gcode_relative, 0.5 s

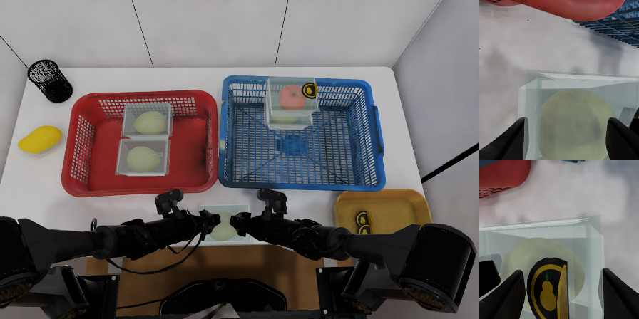R 157 -63 71, 34 55 -76, -2 -80 -60, 54. L 162 29 70, 32 -58 -75, 3 -78 62, 55. Camera -21 -21 902, 39 -4 -92, -3 -100 3

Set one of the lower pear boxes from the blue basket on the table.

T1 G91 G1 X0.1 Y-8.5 Z1.9 A0.0 B0.0 C-0.1 S69.2
T2 G91 G1 X0.6 Y7.9 Z2.5 A0.1 B0.1 C-0.8 S68.9
